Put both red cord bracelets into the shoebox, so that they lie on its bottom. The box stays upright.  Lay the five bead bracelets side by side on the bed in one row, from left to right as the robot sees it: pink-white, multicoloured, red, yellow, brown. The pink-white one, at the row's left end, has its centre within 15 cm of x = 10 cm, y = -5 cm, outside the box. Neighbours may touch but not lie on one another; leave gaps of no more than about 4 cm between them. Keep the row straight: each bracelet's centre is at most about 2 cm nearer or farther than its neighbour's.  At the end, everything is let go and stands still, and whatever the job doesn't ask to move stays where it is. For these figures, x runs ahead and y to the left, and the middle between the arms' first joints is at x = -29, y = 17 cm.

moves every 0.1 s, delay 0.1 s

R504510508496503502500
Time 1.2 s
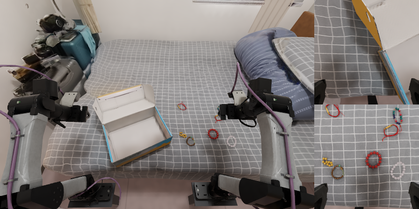C550 R588629345501588548600499499090 L409630342500589546600500500090

R509519516492507504500
R516536531487515507489
R522545541485522508489
R526548547487530508483
R528546550489536508489
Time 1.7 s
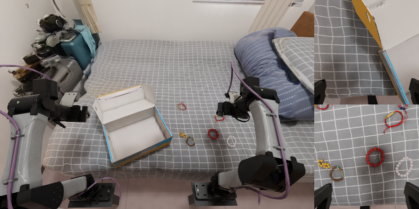C550 R592643354499595532599506487077 L409630342500589546600500500090

R529544551492540506482
R530545553494543505487
R530547552496544503482
R531548551498544502488
R530548549499541501485
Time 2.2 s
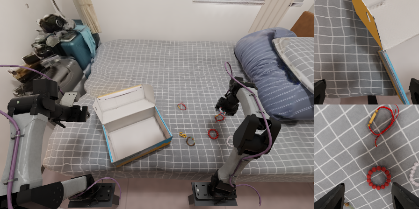C550 R603669376503599516579508439046 L409630342500589546600500500090

R530548547500539500491
R525545538499532499491
R521542529499527499495
R515534516497519499500
R512527509497514499500
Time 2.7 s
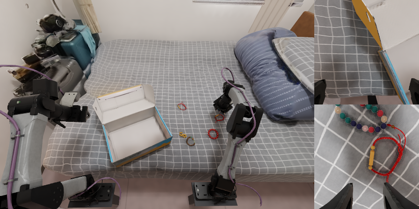C550 R611689390507599511553506415033 L409630342500589546600500500090

R509514503498509499500
R507505501498506499500
R506500500499504498500
R506500499499503498500
R505502497498502499500
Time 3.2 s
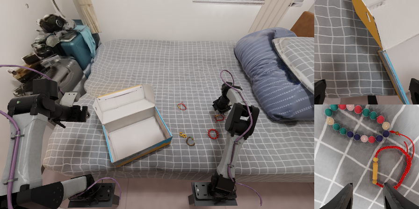C550 R612692392508599511548506412033 L409630342500589546600500500090

R505502496497502499500
R504502496497502499500
R503502496
R501501496
hold
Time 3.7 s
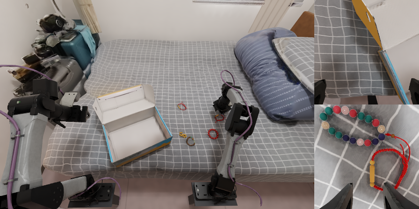C550 R614693391509599509546504411033 L409630342500589546600500500090

hold
hold
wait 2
R502508500
R504517499499499501500
R504521499498499501500
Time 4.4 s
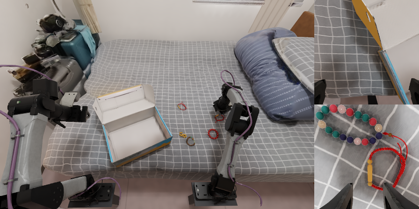C550 R614693391509599508546503411033 L409630342500589546600500500090

R502524498497499502500
R499521498497498502500
R497517499498498501500
R497511500
R497508501
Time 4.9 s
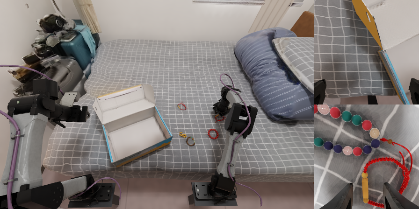C550 R615700390508600505545500411033 L409630342500589546600500500090

R497507500
R497507499
R497507498
R497507498
R497506498
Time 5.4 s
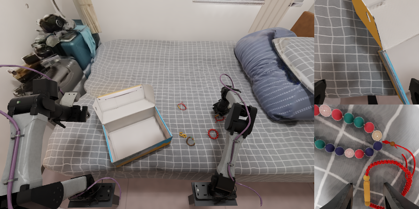C550 R615701390508600505545501411033 L409630342500589546600500500090

R497503500
R497503500
R498503499
R498503499499499501468
R498502499499499501468
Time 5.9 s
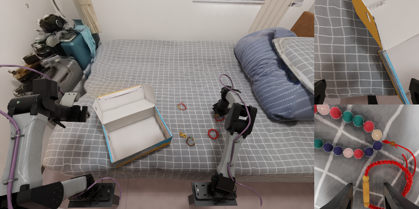C550 R615701390508600505546501411013 L409630342500589546600500500090

R498501499499499501487
R498500499499500501495
R498487499502500500495
R498473499504500500495
R489452495508498499495
R480430492511496498495
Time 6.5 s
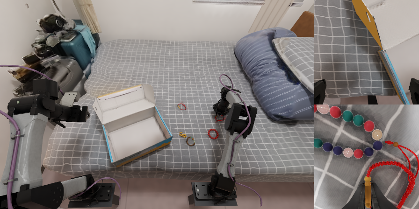C550 R615700389508600504546500411006 L409630342500589546600500500090

R460422487512491498495
R441424486512486498495
R426442478508482500495
R423457473506480500495
R426463471506480501495
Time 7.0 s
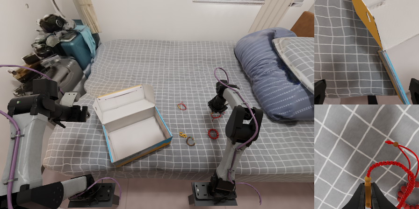C550 R592679381508599514562506421006 L409630342500589546600500500090

R428461471507480501495
R427457474510478502495
R426457473511477502495
R426460471511476503495
R427461471511476504495
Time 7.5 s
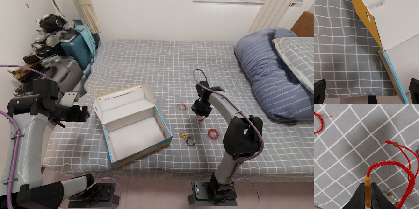C550 R561669370502598522583510445006 L409630342500589546600500500090

R427463470511476505495
R427464470511475506495
R426468469509475506495
R425471469508475506495
R424474469507475506495
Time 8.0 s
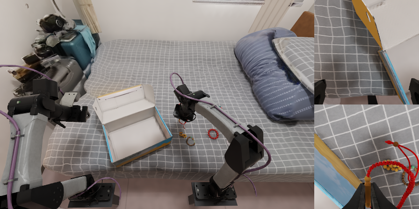C550 R530662358490596527597515479006 L409630342500589546600500500090

R422473471507475507495
R421477472506477507495
R421485472504478506495
R421489471504479506495
R420488471504479507495
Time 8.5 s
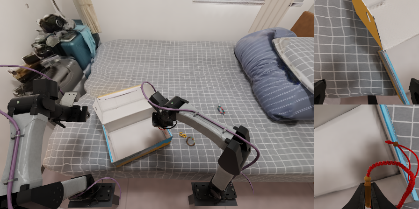C550 R498658345478594525597519513006 L409630342500589546600500500090

R420492471504481507495
R420496472503482507495
R434519476500486501495
R447538481497489497495
R470552489495494492495
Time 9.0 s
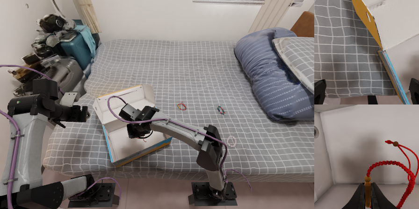C550 R470667334474595519592518535006 L409630342500589546600500500090

R485556495494497491495
R492547499495499492495
R493539500496499494495
R492530501497499497495
R491524501498499498495
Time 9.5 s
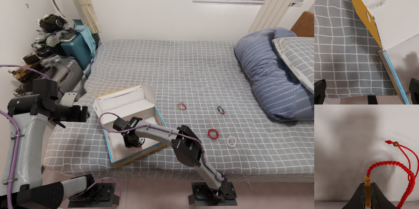C550 R468693333491599509593505536006 L409630342500589546600500500090

R491514501499499500495
R490508502499500501495
R490499502
R490494502500500503495
R492494501500500503495
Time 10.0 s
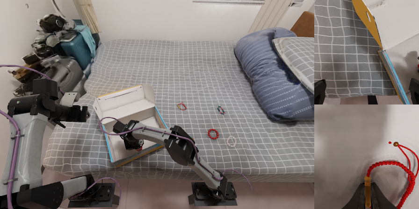C550 R468700333495600508593502536006 L409630342500589546600500500090

R493494500
R493494500
R494494500
R494494500
R495495500
R497496500
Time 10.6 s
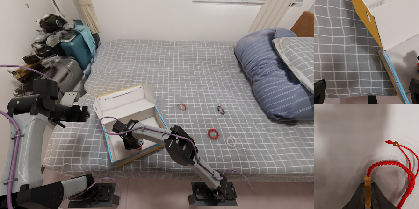C550 R467699333493599507593504536006 L409630342500589546600500500090

R498497500
hold
hold
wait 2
R500499499500500500524
R500498499500500500524
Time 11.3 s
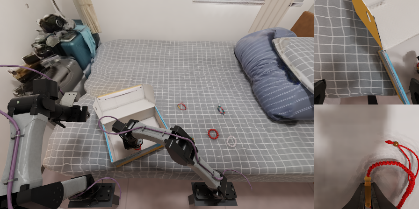C550 R466698333492599507593505536011 L409630342500589546600500500090

R500484500502500503518
R499470500503500506500
R498443500506500511500
R498418501508500516500
R500402505510498520500
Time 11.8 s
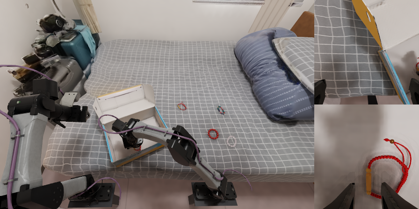C550 R465688333486598511593510537028 L409630342500589546600500500090

R506400508511497520500
R524420523511498515500
R539440537510499510500
R556467555508502503500
R563484563508503500500
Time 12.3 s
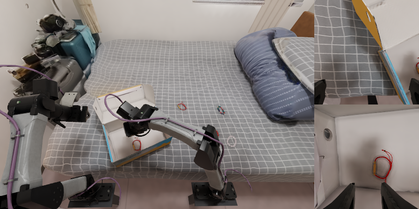C550 R473657343466591524589523539028 L409630342500589546600500500090

R563494561508501497500
R560495558508499497500
R557492559509497498500
R558492560510497498500
R559498559510496497500
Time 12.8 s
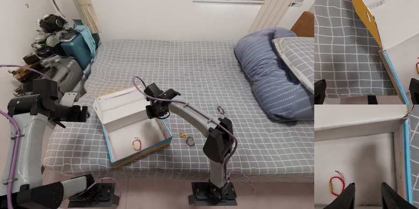C550 R500658368474591532593515533028 L409630342500589546600500500090

R557505557509495495500
R554519555506494494500
R551532555503493493500
R547545556500493492500
R546547556500493493500
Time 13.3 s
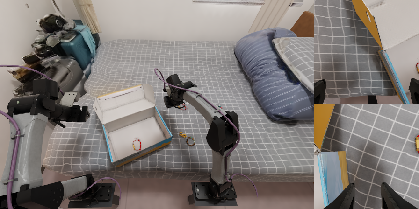C550 R525666389482592534594506534028 L409630342500589546600500500090

R543545553501493494500
R543544551501493495500
R536543544501494497500
R531543537500495498500
R520537522499495498500
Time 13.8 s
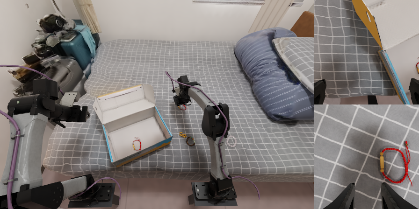C550 R543686406488595529593500537028 L409630342500589546600500500090

R511531514499496499500
R504517508500497500500
R501507507
R500500507502498502500
R500499506502498502500
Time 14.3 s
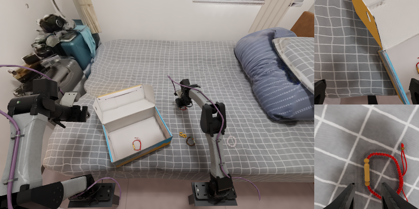C550 R546694409489596527592500539028 L409630342500589546600500500090

R500500505
R500502504
R500502503
R501502503
R502502502
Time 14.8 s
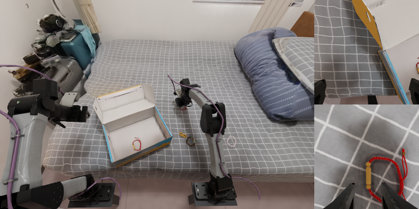C550 R545694409487595527591500541028 L409630342500589545600500500090

R502501501
hold
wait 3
R499503500
R499505500499499499500
R499510500498499499500
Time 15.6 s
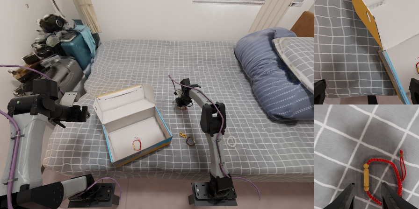C550 R546694410487595528591500541028 L409630342500589545600500500090

R498515500497499499500
R499514499497499499500
R499512498497500499500
R499508498
R499504499
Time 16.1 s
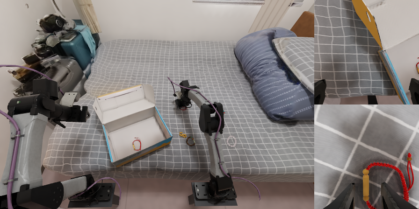C550 R545700410487596525591501542028 L409630342500589545600500500090

R499502498
hold
hold
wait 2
R499500499499500499472
R500500499499500499472
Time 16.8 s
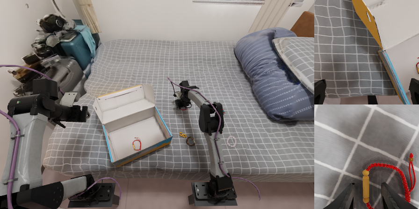C550 R545700410487596525591501542011 L409630342500589545600500500090

R501499499499500499489
R501499499499500499495
R501485499502500500495
R501471500505500501495
R493448493508500502495
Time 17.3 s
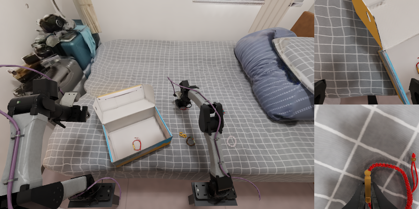C550 R545700411488596525591501542006 L409630342500589545600500500090

R485425484512500503495
R470413471513499504495
R455414461514497505495
R445429452512497505495
R445444447510498506495
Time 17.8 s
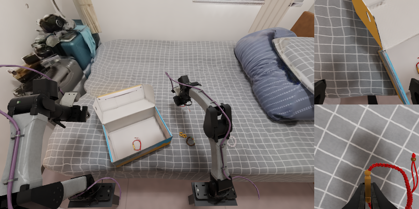C550 R533675398482592534589500546006 L409630342500589545600500500090

R449450448509499507495
R452449450511501509495
R451447451512501511495
R449448449512500512495
R446456447510499513495
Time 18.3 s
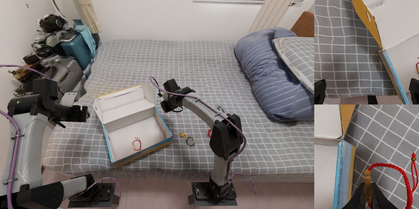C550 R510659375472587540585503552006 L409630342500589545600500500090

R446465445507498513495
R448485445503497510495
R449500447500497507495
R463529460496501501495
R476551473493504495495
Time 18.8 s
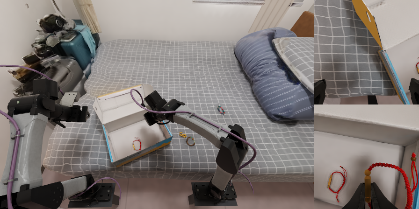C550 R486657351461584537578510561006 L409630342500589545600500500090

R490569490491507490495
R499579500490508487495
R503570503492506488495
R503557503494504490495
R503544503496503492495
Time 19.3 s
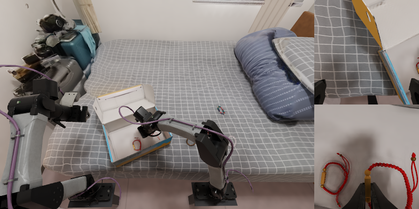C550 R484686348477594524582506557006 L409630342500589545600500500090

R502536503497502493495
R501525504499502495495
R499516505500502497495
R498504506
R497498506503501501495
